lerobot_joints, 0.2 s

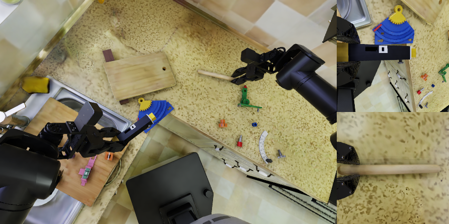R joints -71 -59 87 -63 -27 26 56, 517 -460 21, 15 21 -97, 84 -54 1, 19. L joints -73 58 -73 -104 54 59 -55, 413 137 152, -15 -62 -77, -89 -25 38, 32. Camera 363 79 799, 13 -20 -97, -36 -92 14
{"right_j1.pos": -71.3, "right_j2.pos": -58.8, "right_j3.pos": 86.9, "right_j4.pos": -63.3, "right_j5.pos": -27.4, "right_j6.pos": 26.3, "right_j7.pos": 56.5, "right_grip.pos": 21, "left_j1.pos": -73.1, "left_j2.pos": 57.6, "left_j3.pos": -72.9, "left_j4.pos": -103.9, "left_j5.pos": 53.9, "left_j6.pos": 58.6, "left_j7.pos": -54.7, "left_grip.pos": 35}

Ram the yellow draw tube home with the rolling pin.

{"right_j1.pos": -73.0, "right_j2.pos": -60.3, "right_j3.pos": 86.7, "right_j4.pos": -66.1, "right_j5.pos": -27.2, "right_j6.pos": 27.9, "right_j7.pos": 57.2, "right_grip.pos": 0, "left_j1.pos": -73.1, "left_j2.pos": 57.6, "left_j3.pos": -72.9, "left_j4.pos": -103.9, "left_j5.pos": 53.9, "left_j6.pos": 58.6, "left_j7.pos": -54.7, "left_grip.pos": 0}
